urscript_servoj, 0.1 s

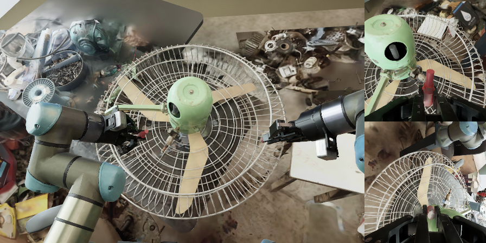R joints 68 -107 105 -72 -54 -26, 387 -147 345, 0 64 -77, 0 77 64, 16. L joints 77 -111 118 -116 -114 243, 405 238 312, 18 -47 -87, -97 -21 -9, 17. Camera 153 3 1021, 39 13 -91, 5 -99 -13
servoj([1.1919, -1.8699, 1.8401, -1.2567, -0.9477, -0.4580]) # right
rq_move(209) # right
servoj([1.3474, -1.9353, 2.0553, -2.0177, -1.9924, 4.2390]) # left
rq_move(205) # left

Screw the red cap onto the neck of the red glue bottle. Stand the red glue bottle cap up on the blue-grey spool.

servoj([1.3027, -1.8836, 1.8395, -1.2983, -0.8592, -0.3420]) # right
rq_move(255) # right
servoj([1.1146, -1.9303, 2.0481, -1.9977, -1.9065, 4.1047]) # left
rq_move(255) # left
